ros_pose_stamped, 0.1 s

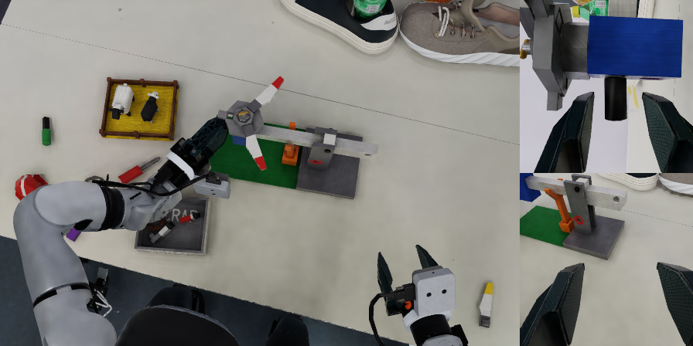R 247 -226 151, 83 43 -36, 46 -89 -1, 54. L 389 91 106, 90 -44 -1, -2 -3 -100, 36. Camera 79 -60 947, 28 8 -96, 27 -96 0
right_pose: {position: {x: 0.2474, y: -0.2262, z: 0.1507}, orientation: {x: -0.803, y: -0.190, z: -0.548, w: 0.138}}
right_gripper: {position: 0.0537}
left_pose: {position: {x: 0.3891, y: 0.0906, z: 0.1057}, orientation: {x: -0.388, y: 0.594, z: -0.605, w: 0.362}}
left_gripper: {position: 0.0361}

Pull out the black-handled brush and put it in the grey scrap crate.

right_pose: {position: {x: 0.2474, y: -0.2260, z: 0.1507}, orientation: {x: -0.803, y: -0.191, z: -0.548, w: 0.139}}
right_gripper: {position: 0.0541}
left_pose: {position: {x: 0.3930, y: 0.0915, z: 0.1086}, orientation: {x: -0.388, y: 0.592, z: -0.604, w: 0.366}}
left_gripper: {position: 0.0346}
